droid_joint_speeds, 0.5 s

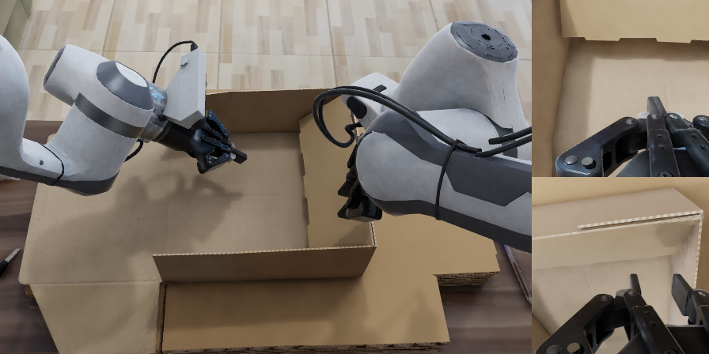R joints 43 -26 -32 -152 -2 135 -70, 393 -180 222, 3 22 -98, -99 10 -1, 35. L joints 16 26 -37 -122 -61 144 -59, 538 -15 131, 1 -77 -64, -100 -4 3, 0. Camera -5 -22 899, 55 -4 -84, -1 -100 5

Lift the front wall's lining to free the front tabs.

[-0.01, 0.36, -0.02, 0.31, 0.03, -0.04, 0.09, 0.60, -0.02, 0.36, -0.10, 0.14, -0.27, 0.07, 0.37, 1.00]
